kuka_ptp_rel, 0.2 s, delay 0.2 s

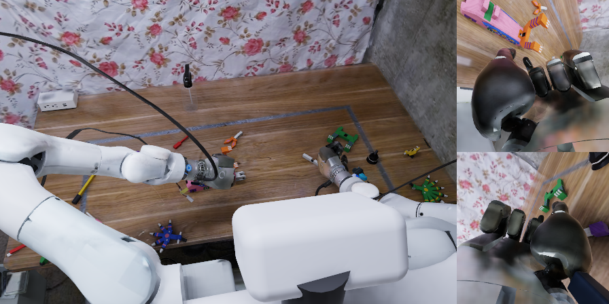R joints -40 -78 -63 -113 -113 -20 31, 544 -374 60, 62 -67 -41, -74 -67 -3, 33, tips 1 -150 239, 2 -191 240, 9 -149 145, 31 -152 139, 49 -153 126. L joints -64 50 153 -126 70 2 10, 447 59 145, 58 0 -81, 4 -100 3, 21, tips -31 156 225, -30 185 221, -17 158 128, 3 162 122, 21 171 111. Camera -174 120 1060, 61 -9 -78, -15 -99 0

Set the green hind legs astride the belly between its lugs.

R: PTP_REL {A1 0.07, A2 -0.13, A3 -0.01, A4 -0.06, A5 -0.07, A6 0.29, A7 -0.16}
R: GRIP(34.9)
L: GRIP(23.9)
